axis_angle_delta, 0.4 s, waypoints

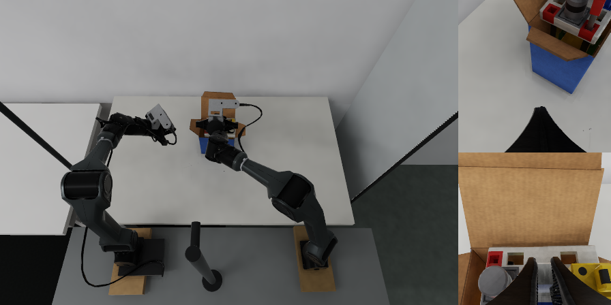R 430 23 181, 75 -6 -66, -4 -100 4, 14. L 397 200 158, 39 -59 -71, -83 -55 -1, 0. Camera -160 -27 1014, 48 1 -88, 3 -100 0

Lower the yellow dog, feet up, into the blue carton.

right position: 0.1 0.9 1.7; rotation: 0.61 0.78 -0.10 5.6; gripper: 0.0
